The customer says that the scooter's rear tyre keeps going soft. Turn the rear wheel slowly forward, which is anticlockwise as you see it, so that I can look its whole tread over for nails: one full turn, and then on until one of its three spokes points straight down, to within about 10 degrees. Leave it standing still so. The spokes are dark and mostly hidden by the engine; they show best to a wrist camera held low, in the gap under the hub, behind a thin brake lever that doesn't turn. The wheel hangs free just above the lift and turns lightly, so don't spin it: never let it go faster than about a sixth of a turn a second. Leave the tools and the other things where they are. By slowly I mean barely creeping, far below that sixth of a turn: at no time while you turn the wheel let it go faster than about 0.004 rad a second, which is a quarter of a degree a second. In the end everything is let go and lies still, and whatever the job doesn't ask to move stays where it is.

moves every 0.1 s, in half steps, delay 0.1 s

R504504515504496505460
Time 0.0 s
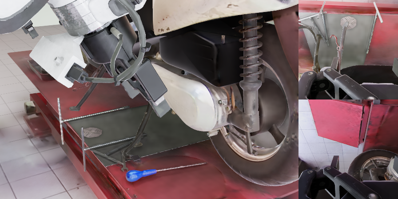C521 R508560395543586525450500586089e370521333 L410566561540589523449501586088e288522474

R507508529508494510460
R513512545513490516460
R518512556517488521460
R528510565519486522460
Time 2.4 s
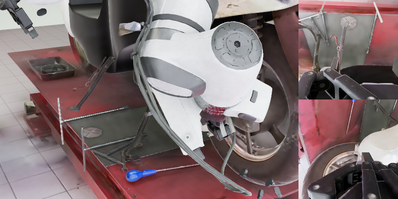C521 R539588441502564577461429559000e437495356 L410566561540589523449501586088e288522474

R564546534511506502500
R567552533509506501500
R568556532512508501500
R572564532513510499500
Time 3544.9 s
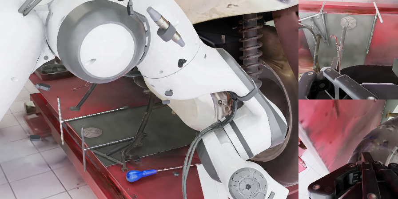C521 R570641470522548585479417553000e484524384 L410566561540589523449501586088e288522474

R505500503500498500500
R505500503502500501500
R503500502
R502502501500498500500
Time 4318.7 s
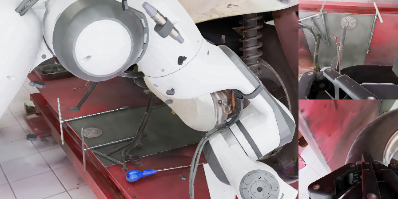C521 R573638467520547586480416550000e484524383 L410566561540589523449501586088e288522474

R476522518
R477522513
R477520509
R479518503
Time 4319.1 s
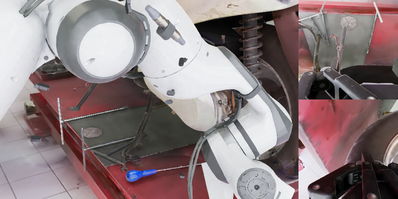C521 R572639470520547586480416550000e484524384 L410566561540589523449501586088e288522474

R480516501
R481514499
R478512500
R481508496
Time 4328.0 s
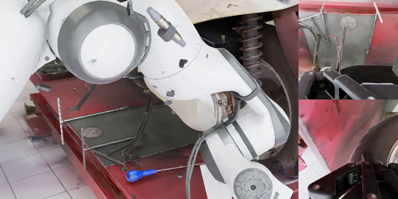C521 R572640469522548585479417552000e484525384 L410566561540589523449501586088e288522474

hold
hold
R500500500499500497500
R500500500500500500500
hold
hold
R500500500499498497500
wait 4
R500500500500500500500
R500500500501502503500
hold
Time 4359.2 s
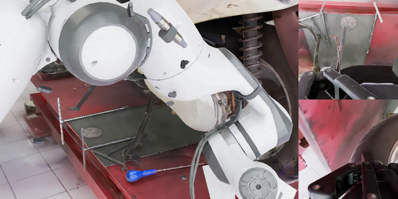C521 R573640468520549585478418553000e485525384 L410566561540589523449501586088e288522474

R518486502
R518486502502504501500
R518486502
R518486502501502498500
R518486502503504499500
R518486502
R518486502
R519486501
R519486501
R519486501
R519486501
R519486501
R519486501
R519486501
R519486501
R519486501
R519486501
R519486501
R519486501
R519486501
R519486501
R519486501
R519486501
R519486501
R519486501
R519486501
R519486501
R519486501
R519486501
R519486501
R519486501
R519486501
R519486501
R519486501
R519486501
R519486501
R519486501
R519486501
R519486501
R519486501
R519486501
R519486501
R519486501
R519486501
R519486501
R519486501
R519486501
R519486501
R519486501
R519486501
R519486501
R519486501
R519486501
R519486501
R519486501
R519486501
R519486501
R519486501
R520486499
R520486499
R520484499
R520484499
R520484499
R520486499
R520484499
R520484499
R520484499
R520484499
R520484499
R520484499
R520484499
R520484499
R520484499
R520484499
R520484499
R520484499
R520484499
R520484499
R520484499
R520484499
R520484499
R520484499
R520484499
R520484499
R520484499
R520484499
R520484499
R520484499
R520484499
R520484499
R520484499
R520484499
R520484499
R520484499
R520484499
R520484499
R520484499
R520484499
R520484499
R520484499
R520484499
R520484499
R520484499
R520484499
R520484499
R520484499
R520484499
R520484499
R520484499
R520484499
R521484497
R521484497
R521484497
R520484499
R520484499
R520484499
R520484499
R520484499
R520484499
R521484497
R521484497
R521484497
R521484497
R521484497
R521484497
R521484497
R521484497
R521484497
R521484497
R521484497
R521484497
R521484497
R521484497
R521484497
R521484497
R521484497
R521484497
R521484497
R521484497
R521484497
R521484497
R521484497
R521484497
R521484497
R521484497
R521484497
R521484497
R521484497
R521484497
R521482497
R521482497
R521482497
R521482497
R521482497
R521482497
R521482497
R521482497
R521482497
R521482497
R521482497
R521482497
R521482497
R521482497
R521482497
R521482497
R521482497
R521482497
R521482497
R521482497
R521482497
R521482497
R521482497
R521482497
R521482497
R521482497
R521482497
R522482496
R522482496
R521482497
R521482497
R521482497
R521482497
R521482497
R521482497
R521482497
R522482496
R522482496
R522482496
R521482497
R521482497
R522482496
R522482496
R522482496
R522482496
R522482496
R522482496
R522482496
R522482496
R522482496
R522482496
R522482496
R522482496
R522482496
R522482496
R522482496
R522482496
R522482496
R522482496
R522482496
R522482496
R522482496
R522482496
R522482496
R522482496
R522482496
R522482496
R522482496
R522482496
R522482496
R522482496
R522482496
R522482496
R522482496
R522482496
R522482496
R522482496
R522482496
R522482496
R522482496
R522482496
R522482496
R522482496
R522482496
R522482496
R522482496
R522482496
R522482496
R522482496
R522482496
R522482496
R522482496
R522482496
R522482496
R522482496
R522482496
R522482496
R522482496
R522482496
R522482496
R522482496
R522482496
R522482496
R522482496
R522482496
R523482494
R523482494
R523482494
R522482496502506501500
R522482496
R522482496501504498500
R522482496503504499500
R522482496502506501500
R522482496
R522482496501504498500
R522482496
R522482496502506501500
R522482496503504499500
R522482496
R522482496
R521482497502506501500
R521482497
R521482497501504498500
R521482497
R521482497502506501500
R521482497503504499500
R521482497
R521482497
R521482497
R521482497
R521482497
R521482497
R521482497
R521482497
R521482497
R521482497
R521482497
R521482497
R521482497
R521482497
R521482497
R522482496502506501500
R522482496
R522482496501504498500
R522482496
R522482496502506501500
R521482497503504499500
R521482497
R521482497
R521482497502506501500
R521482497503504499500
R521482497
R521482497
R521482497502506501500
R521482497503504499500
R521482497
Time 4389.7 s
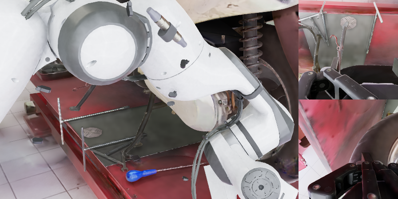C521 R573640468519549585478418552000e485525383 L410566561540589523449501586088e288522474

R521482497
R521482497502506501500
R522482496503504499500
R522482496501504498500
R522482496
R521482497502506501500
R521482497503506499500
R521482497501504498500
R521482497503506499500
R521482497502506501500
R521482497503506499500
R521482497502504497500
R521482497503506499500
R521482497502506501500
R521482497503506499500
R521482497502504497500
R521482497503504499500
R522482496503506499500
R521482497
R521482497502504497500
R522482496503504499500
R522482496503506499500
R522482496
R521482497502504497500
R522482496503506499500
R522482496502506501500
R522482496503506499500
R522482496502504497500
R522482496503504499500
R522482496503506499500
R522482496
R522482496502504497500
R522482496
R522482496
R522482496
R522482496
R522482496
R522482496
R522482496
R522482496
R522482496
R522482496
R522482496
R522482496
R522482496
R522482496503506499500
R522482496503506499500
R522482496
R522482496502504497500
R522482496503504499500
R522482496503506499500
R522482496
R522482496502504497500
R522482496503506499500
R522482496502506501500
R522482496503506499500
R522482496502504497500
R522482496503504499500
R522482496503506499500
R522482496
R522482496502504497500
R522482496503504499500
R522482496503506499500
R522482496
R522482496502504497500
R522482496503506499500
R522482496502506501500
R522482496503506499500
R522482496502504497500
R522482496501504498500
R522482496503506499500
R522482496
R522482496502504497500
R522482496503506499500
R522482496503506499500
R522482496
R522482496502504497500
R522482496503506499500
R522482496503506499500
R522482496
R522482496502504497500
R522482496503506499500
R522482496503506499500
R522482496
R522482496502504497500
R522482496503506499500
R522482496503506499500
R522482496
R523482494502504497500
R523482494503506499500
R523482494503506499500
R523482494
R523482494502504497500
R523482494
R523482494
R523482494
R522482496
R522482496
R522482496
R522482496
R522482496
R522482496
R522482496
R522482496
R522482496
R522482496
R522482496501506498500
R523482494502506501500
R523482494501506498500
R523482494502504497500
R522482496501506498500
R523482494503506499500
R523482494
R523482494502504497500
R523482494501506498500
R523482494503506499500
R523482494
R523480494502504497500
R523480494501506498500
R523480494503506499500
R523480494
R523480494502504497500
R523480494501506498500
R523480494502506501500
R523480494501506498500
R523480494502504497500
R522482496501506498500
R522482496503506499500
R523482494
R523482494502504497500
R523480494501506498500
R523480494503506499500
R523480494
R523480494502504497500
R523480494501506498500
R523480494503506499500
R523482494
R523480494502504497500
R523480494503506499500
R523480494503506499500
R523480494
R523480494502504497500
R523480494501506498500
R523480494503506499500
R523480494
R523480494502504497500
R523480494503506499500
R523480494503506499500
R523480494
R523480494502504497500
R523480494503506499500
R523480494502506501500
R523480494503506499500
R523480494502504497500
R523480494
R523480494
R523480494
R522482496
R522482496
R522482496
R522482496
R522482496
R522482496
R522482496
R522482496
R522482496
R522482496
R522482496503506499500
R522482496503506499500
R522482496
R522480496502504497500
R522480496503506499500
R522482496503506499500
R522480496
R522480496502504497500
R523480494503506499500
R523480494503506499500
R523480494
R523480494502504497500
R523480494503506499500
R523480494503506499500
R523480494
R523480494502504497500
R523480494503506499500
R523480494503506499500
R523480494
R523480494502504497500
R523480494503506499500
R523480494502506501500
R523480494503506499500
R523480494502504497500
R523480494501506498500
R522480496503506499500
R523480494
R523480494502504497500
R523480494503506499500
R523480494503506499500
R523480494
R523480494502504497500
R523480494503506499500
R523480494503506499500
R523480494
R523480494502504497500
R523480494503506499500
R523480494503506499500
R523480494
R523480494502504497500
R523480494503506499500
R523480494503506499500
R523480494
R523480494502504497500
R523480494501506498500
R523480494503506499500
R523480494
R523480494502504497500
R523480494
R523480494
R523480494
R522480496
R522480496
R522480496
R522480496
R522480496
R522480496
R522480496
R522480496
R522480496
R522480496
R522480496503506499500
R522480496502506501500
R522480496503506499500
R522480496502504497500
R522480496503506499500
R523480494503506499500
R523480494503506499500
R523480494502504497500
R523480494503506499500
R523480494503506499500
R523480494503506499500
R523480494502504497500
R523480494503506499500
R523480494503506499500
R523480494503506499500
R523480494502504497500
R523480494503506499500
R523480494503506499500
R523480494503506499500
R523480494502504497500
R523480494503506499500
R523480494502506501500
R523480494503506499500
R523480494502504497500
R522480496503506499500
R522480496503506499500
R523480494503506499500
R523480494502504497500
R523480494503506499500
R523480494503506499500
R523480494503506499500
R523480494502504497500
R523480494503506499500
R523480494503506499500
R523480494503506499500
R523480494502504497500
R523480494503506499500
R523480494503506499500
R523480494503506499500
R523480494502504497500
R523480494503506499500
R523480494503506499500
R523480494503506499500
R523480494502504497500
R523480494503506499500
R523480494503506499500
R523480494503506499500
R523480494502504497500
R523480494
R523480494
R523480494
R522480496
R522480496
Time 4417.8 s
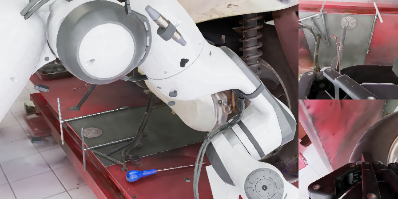C521 R574639466519549585478418552000e485525383 L410566561540589523449501586088e288522474

R522480496
R522480496
R522480496
R522480496
R522480496
R522480496
R522480496
R522480496
R522480496503506499500
R522480496502506501500
R522480496503506499500
R522480496502506497500
R522480496503506499500
R522480496503506499500
R522480496503506499500
R523480494502504497500
R523480494503506499500
R523480494503506499500
R523480494503506499500
R523480494502504497500
R523480494503506499500
R523480494503506499500
R523480494503506499500
R523480494502504497500
R523480494503506499500
R523480494503506499500
R523480494503506499500
R523480494502506497500
R523480494503506499500
R523480494503506499500
R523480494503506499500
R523480494502506497500
R523480494503506499500
R523480494503506499500
R523480494503506499500
R523480494502506497500
R523480494503506499500
R523480494503506499500
R523480494503506499500
R523480494502506497500
R523480494503506499500
R523480494503506499500
R523480494503506499500
R523480494502506497500
R523480494503506499500
R523480494503506499500
R523480494503506499500
R523480494502506497500
R523480494503506499500
R523480494503506499500
R523480494503506499500
R523480494502506497500
R523480494503506499500
R523480494503506499500
R523480494503506499500
R523480494502506497500
R523480494
R523480494
R523480494
R523480494
R523480494
R523480494
R523480494
R523480494
R523480494
R523480494
R523480494
R523480494
R523480494
R523480494503506499500
R524480492503506499500
R524480492503506499500
R523480494502506497500
R523480494503506499500
R523480494502506501500
R523480494503506499500
R523480494502506497500
R523480494503506499500
R523480494503506499500
R523480494503506499500
R523480494502506497500
R523480494503506499500
R523480494503506499500
R523480494503506499500
R524480492502506497500
R523480494503506499500
R523480494503506499500
R524480492503506499500
R524480492502506497500
R524480492503506499500
R524480492503506499500
R524480492503506499500
R524480492502506497500
R523480494503506499500
R523480494503506499500
R524480492503506499500
R524480492502506497500
R524480492503506499500
R524480492503506499500
R524480492503506499500
R524480492502506497500
R524480492503506499500
R524480492502506501500
R524480492503506499500
R523480494502506497500
R523480494503506499500
R523480494503506499500
R523480494503506499500
R523480494502506497500
R523480494503506499500
R523480494503506499500
R523480494503506499500
R523480494502506497500
R523480494503506499500
R523480494503506499500
R523480494503506499500
R523480494502506497500
R523480494502506497500
R523480494502506497500
R523480494502506497500
R523480494502506497500
R523480494502506497500
R523480494502506497500
R523480494502506497500
R523480494502506497500
R523480494502506497500
R523480494502506497500
R523480494502506497500
R523480494502506497500
R523480494502506497500
R523480494503506499500
R523480494503506499500
R523480494503506499500
R523480494502506497500
R524480492503506499500
R524480492503506499500
R524480492503506499500
R524480492502506497500
R524480492503506499500
R524480492503506499500
R524480492503506499500
R524480492502506497500
R524480492503506499500
R524480492503506499500
R524480492503506499500
R524480492502506497500
R524480492503506499500
R524480492503506499500
R524480492503506499500
R524480492502506497500
R524480492503506499500
R524480492503506499500
R524480492503506499500
R524480492502506497500
R524480492503506499500
R524480492503506499500
R524480492503506499500
R524480492502506497500
R524480492503506499500
R524480492503506499500
R524480492503506499500
R524480492502506497500
R524480492503506499500
R524480492503506499500
R524480492503506499500
R524480492502506497500
R524480492503506499500
R524480492503506499500
R524478492503506499500
R524478492502506497500
R524478492503506499500
R524480492503506499500
R524480492503506499500
R524480492502506497500
R524478492503506499500
R524478492502506501500
R524478492503506499500
R524480492502506497500
R523480494502506497500
R523480494502506497500
R523480494502506497500
R523480494502506497500
R523480494502506497500
R523480494502506497500
R523480494502506497500
R523480494502506497500
R523480494502506497500
R523480494502506497500
R523480494502506497500
R523480494502506497500
R523480494502506497500
R523480494503506499500
R523480494503508499500
R523480494503506499500
R523480494502506497500
R523480494503506499500
R523480494503508499500
R523480494503506499500
R523480494502506497500
R523480494503506499500
R524480492503508499500
R524480492503506499500
R524480492502506497500
R524480492503506499500
R524480492503508499500
R524480492503506499500
R524480492502506497500
R524480492503506499500
R524480492503508499500
R524480492503506499500
R524480492502506497500
R524480492503506499500
R524480492503508499500
R524480492503506499500
R524480492502506497500
R524480492503506499500
R524480492503508499500
R524480492503506499500
R524480492502506497500
R524480492503506499500
R524480492503508499500
R524478492503506499500
R524478492502506497500
R524478492503506499500
R524480492503508499500
R524480492503506499500
R524478492502506497500
R524478492503506499500
R524478492503508499500
R524478492503506499500
R524478492502506497500
R524478492503506499500
R524478492503508499500
R524478492503506499500
R524478492502506497500
R524478492503506499500
R524478492503508499500
R524478492503506499500
R524478492502506497500
R524478492502506497500
R524478492502506497500
R524478492502506497500
R524478492502506497500
R524478492502506497500
R524478492502506497500
R524478492502506497500
R524478492502506497500
R524478492502506497500
R524478492502506497500
R524478492502506497500
R524478492502506497500
R524478492502506497500
R524478492503506499500
R524478492503508499500
R524478492503506499500
R524478492502506497500
R524478492503506499500
R524478492504508501500
R524478492503506499500
R524478492502506497500
R524478492503506499500
R524478492504508501500
R524478492503506499500
R524478492502506497500
R524478492503506499500
R524478492504508501500
R524478492503506499500
R524478492502506497500
R524478492503506499500
R524478492504508501500
R524478492503506499500
R524478492502506497500
R524478492503506499500
R524478492504508501500
R524478492503506499500
R524478492502506497500
R524478492503506499500
R524478492504508501500
R524478492503506499500
R524478492502506497500
R524478492503506499500
R524478492504508501500
R524478492503506499500
R524478492502506497500
R524478492503506499500
R524478492504508501500
R524478492503506499500
R524478492504506498500
R524478492503506499500
R524478492504508501500
R524478492503506499500
R524478492502506497500
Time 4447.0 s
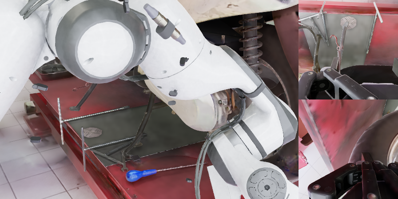C521 R575639466519549585478418553000e485524383 L410566561540589523449501586088e288522474

R524478492503506499500
R524478492504508501500
R524478492503506499500
R524478492504506498500
R524478492503506499500
R524478492504508501500
R524478492503506499500
R524478492504506498500
R524478492504506498500
R524478492504506498500
R524478492502506497500
R524478492502506497500
R524478492502506497500
R524478492502506497500
R524478492502506497500
R524478492502506497500
R524478492502506497500
R524478492502506497500
R524478492502506497500
R524478492502506497500
R524478492502506497500
R524478492503506499500
R524478492503508502500
R524478492503506499500
R524478492502506497500
R524478492503506499500
R524478492503508499500
R524478492503506499500
R524478492502506497500
R524478492503506499500
R524478492503508499500
R524478492503506499500
R524478492502506497500
R524478492503506499500
R524478492504508501500
R524478492503506499500
R524478492502506497500
R524478492503506499500
R524478492504508501500
R524478492503506499500
R524478492502506497500
R524478492503506499500
R524478492504508501500
R524478492503506499500
R524478492502506497500
R524478492503506499500
R524478492504508501500
R524478492503506499500
R524478492502506497500
R524478492503506499500
R524478492504508501500
R524478492503506499500
R524478492502506497500
R524478492503506499500
R524478492504508501500
R524478492503506499500
R524478492502506497500
R524478492503506499500
R524478492504508501500
R524478492503506499500
R524478492504506498500
R524478492503506499500
R524478492504508501500
R524478492503506499500
R524478492504506498500
R524478492503506499500
R524478492504508501500
R524478492503506499500
R524478492504506498500
R524478492504506498500
R524478492504506498500
R524478492504506498500
R524478492504506498500
R524478492504506498500
R524478492504506498500
R524478492504506498500
R524478492504506498500
R524478492502506497500
R524478492502506497500
R524478492502506497500
R524478492502506497500
R524478492502506497500
R524478492503506499500
R524478492504508501500
R524478492503506499500
R524478492504506498500
R524478492503506499500
R524478492504508501500
R524478492503506499500
R524478492504506498500
R524478492503506499500
R524478492504508501500
R524478492503506499500
R524478492504506498500
R524478492503506499500
R524478492504508501500
R524478492503506499500
R524478492504506498500
R524478492503506499500
R524478492504508501500
R524478492503506499500
R524478492504506498500
R524478492503506499500
R524478492504508501500
R524478492503506499500
R524478492504506498500
R524478492503506499500
R524478492504508501500
R524478492503506499500
R524478492504506498500
R524478492503506499500
R524478492504508501500
R524478492503506499500
R524478492504506498500
R524478492503506499500
R524478492504508501500
R524478492503506499500
R524478492504506498500
R526478491503506499500
R526478491504508501500
R524478492503506499500
R524478492504506498500
R524478492503506499500
R524478492504508501500
R524478492503506499500
R524478492504506498500
R524478492503506499500
R524478492504508501500
R524478492503506499500
R524478492504506498500
R524478492504506498500
R524478492504506498500
R524478492504506498500
R524478492504506498500
R524478492504506498500
R524478492504506498500
R524478492504506498500
R524478492504506498500
R524478492504506498500
R524478492504506498500
R524478492504506498500
R524478492504506498500
R524478492504506498500
R524478492503506499500
R524478492504508501500
R524478492503506499500
R524478492504506498500
R524478492503506499500
R524478492504508501500
R524478492503506499500
R524478492504506498500
R524478492503506499500
R524478492504508501500
R524478492503506499500
R524478492504506498500
R526478491503506499500
R526478491504508501500
R524478492503506499500
R524478492504506498500
R524478492503506499500
R524478492503508502500
R524478492503506499500
R524478492504506498500
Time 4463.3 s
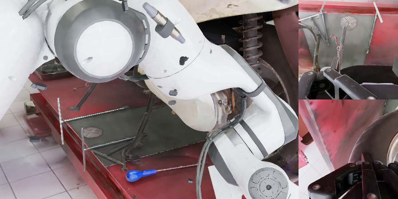C521 R575638465519549585478418553000e484524383 L410566561540589523449501586088e288522474

R524478492503506499500
R524478492504508501500
R524478492503506499500
R524478492504506498500
R524478492503506499500
R524478492504508501500
R524478492503506499500
R524478492504506498500
R524478492503506499500
R524478492504508501500
R524478492503506499500
R524478492504506498500
R524478492503506499500
R524478492504508501500
R524478492503506499500
R524478492504506498500
R526478491503506499500
R526478491504508501500
R524478492503506499500
R524478492504506498500
R524478492503506499500
R524478492504508501500
R524478492503506499500
R524478492504506498500
R524478492503506499500
R524478492504508501500
R524478492503506499500
R524478492504506498500
R524478492504506498500
R524478492504506498500
R524478492504506498500
R524478492504506498500
R524478492504506498500
R524478492504506498500
R524478492504506498500
R524478492504506498500
R524478492504506498500
R524478492504506498500
R524478492504506498500
R524478492504506498500
R524478492504506498500
R524478492503506499500
R524478492504508501500
R524478492503506499500
R524478492504506498500
R524478492503506499500
R524478492504508501500
R524478492503506499500
R524478492504506498500
R524478492503506499500
R526478491504508501500
R524478492503506499500
R524478492504506498500
R526478491503506499500
R526478491504508501500
R524478492503506499500
R524478492504506498500
R524478492503506499500
R524478492504508501500
R524478492503506499500
R524478492504506498500
R524478492503506499500
R524478492504508501500
R524478492503506499500
R524478492504506498500
R524478492503506499500
R524478492504508501500
R524478492503506499500
R526478491504506498500
R524478492503506499500
R524478492504508501500
R524478492503508499500
R524478492504506498500
R524478492503508499500
R524478492504508501500
R524478492503508499500
R524478492504506498500
R526478491503508499500
R524478492504508501500
R526478491503508499500
R526478491504506498500
R526478491503506499500
R526478491504508501500
R526478491503508499500
R524478492504506498500
R524478492503508499500
R524478492504508501500
R524478492503508499500
R524478492504506498500
R524478492504506498500
R524478492504506498500
R524478492504506498500
R524478492504506498500
R524478492504506498500
R524478492504506498500
R524478492504506498500
R524478492504506498500
R524478492504506498500
R524478492504506498500
R524478492504506498500
R524478492504506498500
R524478492504506498500
R524478492503508499500
R524478492504508501500
R524478492503508499500
R524478492504506498500
R526478491503508499500
R526478491504508501500
R526478491503508499500
R526478491504506498500
R526478491503508499500
R526478491504508501500
R526478491503508499500
R526478491504506498500
R526478491503508499500
R526478491504508501500
R526478491503508499500
R526478491504506498500
R526478491503508499500
R526478491504508501500
R526478491503508499500
R526478491504506498500
R526478491503508499500
R526478491504508501500
R526478491503508499500
R526478491504506498500
R526478491503506499500
R526478491504508501500
R526478491503508499500
R524478492504506498500
R524478492503508499500
R524478492504508501500
R524478492503508499500
R526478491504506498500
R526478491503508499500
R524478492504508501500
R524478492503508499500
R526478491504506498500
R526478491503508499500
R524478492504508501500
R526478491503508499500
R526478491504506498500
R526478491503508499500
R526478491504508501500
R526478491503508499500
R526478491504506498500
R526478491503508499500
R526478491504508501500
R526478491503508499500
R526478491504506498500
R526478491504506498500
R526478491504506498500
R524478492504506498500
R524478492504506498500
R524478492504506498500
R524478492504506498500
R524478492504506498500
R524478492504506498500
R524478492504506498500
R524478492504506498500
R524478492504506498500
R524478492504506498500
R524478492504506498500
R524478492503508499500
R524478492503508502500
R524478492503508499500
R524478492504506498500
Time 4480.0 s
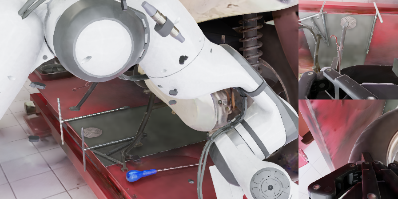C521 R575638464519549585478418553000e484524383 L410566561540589523449501586088e288522474

R524478492503506499500
R526478491504508501500
R524478492503506499500
R524478492504506498500
R526478491503506499500
R526478491504508501500
R524478492503506499500
R524478492504506498500
R524478492503506499500
R524478492504508501500
R524478492503506499500
R524478492504506498500
R524478492503506499500
R524478492504508501500
R524478492503506499500
R524478492504506498500
R524478492503506499500
R524478492504508501500
R524478492503506499500
R526478491504506498500
R524478492503506499500
R524478492504508501500
R524478492503506499500
R524478492504506498500
R524478492503506499500
R524478492504508501500
R524478492503506499500
R524478492504506498500
R524478492503506499500
R524478492504508501500
R524478492503506499500
R524478492504506498500
R524478492503506499500
R524478492504508501500
R524478492503506499500
R524478492504506498500
R526478491503508499500
R526478491504508501500
R526478491503508499500
R524478492504506498500
R526478491503508499500
R526478491504508501500
R526478491503508499500
R526478491504506498500
R526478491504506498500
R526478491504506498500
R524478492504506498500
R524478492504506498500
R524478492504506498500
R524478492504506498500
R524478492504506498500
R524478492504506498500
R524478492504506498500
R524478492504506498500
R524478492504506498500
R524478492504506498500
R524478492504506498500
R524478492503508499500
R524478492504508501500
R524478492503508499500
R524478492504506498500
R526478491503508499500
R526478491504508501500
R526478491503508499500
R526478491504506498500
R526478491503508499500
R526478491504508501500
R526478491503508499500
R526478491504506498500
R526478491503508499500
R526478491504508501500
R526478491503508499500
R526478491504506498500
R526478491503508499500
R526478491504508501500
R526478491503508499500
R526478491504506498500
R526478491503506499500
R526476491504508501500
R526478491503508499500
R526478491504506498500
R526478491503508499500
R524478492504508501500
R526478491503508499500
R526478491504506498500
R526478491503508499500
R526478491504508501500
R526478491503508499500
R526478491504506498500
R526478491503508499500
R526478491504508501500
R526478491503508499500
R526478491504506498500
R526478491503506499500
R526478491504508501500
R526478491503508499500
R526478491504506498500
R526478491503508499500
R524478492504508501500
R526478491503508499500
R526478491504506498500
R526478491503508499500
R526478491504508501500
R526478491503508499500
R526478491504506498500
R526478491504506498500
R526478491504506498500
R526478491504506498500
R524478492504506498500
R524478492504506498500
R524478492504506498500
R524478492504506498500
R524478492504506498500
R524478492504506498500
R524478492504506498500
R524478492504506498500
R524478492504506498500
R524478492504506498500
R524478492503508499500
R524478492504508501500
R524478492503508499500
R526478491504506498500
R526478491503508499500
R526478491504508501500
R526478491503508499500
R526478491504506498500
R526478491503508499500
R526478491504508501500
R526478491503508499500
R526478491504506498500
R526478491503508499500
R526478491504508501500
R526478491503508499500
R526478491504506498500
R526478491503508499500
R526478491504508501500
R526478491503508499500
R526476491504506498500
R526476491503508499500
R526478491504508501500
R526478491503508499500
R526478491504506498500
R526478491503508499500
R526478491504508501500
R526478491503508499500
R526478491504506498500
R526478491503508499500
R526478491504508501500
R526478491503508499500
R526478491504506498500
R526478491503508499500
R526478491504508501500
R526478491503508499500
R526476491504506498500
R526476491503508499500
R526476491504508501500
R526478491503506499500
R526478491504506498500
R526478491503506499500
R524478492504508501500
R524478492503508499500
R524478492504506498500
R524478492503508499500
R524478492503508502500
R524478492503508499500
R524478492504506498500
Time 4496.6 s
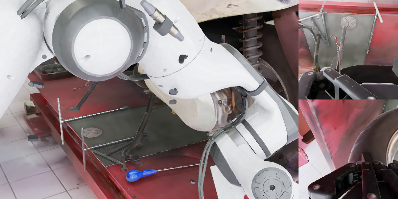C521 R576637463519549585478418553000e484524382 L410566561540589523449501586088e288522474

R526478491504506498500
R524478492504506498500
R524478492504506498500
R524478492502506497500
R524478492502506497500
R524478492502506497500
R524478492504506498500
R524478492504506498500
R524478492502506497500
R524478492502506497500
R524478492504506498500
R524478492504506498500
R524478492504506498500
R524478492503506499500
R526478491504508501500
R526478491503506499500
R524478492504506498500
R524478492503506499500
R524478492504508501500
R524478492503506499500
R524478492504506498500
R524478492503506499500
R524478492504508501500
R524478492503506499500
R524478492504506498500
R524478492503506499500
R524478492504508501500
R524478492503506499500
R524478492504506498500
R524478492503506499500
R524478492504508501500
R524478492503506499500
R524478492504506498500
R524478492503506499500
R524478492504508501500
R524478492503506499500
R524478492504506498500
R524478492503506499500
R524478492504508501500
R524478492503506499500
R524478492504506498500
R524478492503506499500
R524478492504508501500
R524478492503508499500
R524478492504506498500
R524478492503508499500
R524478492504508501500
R524478492503508499500
R524478492504506498500
R524478492503508499500
R524478492504508501500
R524478492503508499500
R526478491504506498500
R526478491503508499500
R524478492504508501500
R524478492503508499500
R526478491504506498500
R526478491503508499500
R526478491504508501500
R526478491503508499500
R526478491504506498500
R526478491504506498500
R526478491504506498500
R526478491504506498500
R524478492504506498500
R524478492504506498500
R524478492504506498500
R524478492504506498500
R524478492504506498500
R524478492504506498500
R524478492504506498500
R524478492504506498500
R524478492504506498500
R524478492504506498500
R524478492503508499500
R524478492504508501500
R524478492503508499500
R524478492504506498500
R524478492503508499500
R526478491504508501500
R526478491503508499500
R526478491504506498500
R526478491503508499500
R526478491504508501500
R526478491503508499500
R526478491504506498500
R526478491503508499500
R526478491504508501500
R526478491503508499500
R526478491504506498500
R526478491503508499500
R526478491504508501500
R526478491503508499500
R526478491504506498500
R526478491503506499500
R526478491504508501500
R526478491503508499500
R524478492504506498500
R524478492503508499500
R526478491504508501500
R526478491503508499500
R526478491504506498500
R526478491503508499500
R526478491504508501500
R526478491503508499500
R526478491504506498500
R526478491503508499500
R526478491504508501500
R526478491503508499500
R526478491504506498500
R526478491503508499500
R526478491504508501500
R526478491503508499500
R526478491504506498500
R526478491503508499500
R526478491504508501500
R526478491503508499500
R526478491504506498500
R526478491503508499500
R526478491504508501500
R526478491503508499500
R526478491504506498500
R526478491504506498500
R526478491504506498500
R526478491504506498500
R526478491504506498500
R526478491504506498500
R526478491504506498500
R524478492504506498500
R524478492504506498500
R524478492502506497500
R524478492502506497500
R524478492502506497500
R524478492502506497500
R524478492502506497500
R524478492503508499500
R524478492503508502500
R524478492503508499500
R524478492502506497500
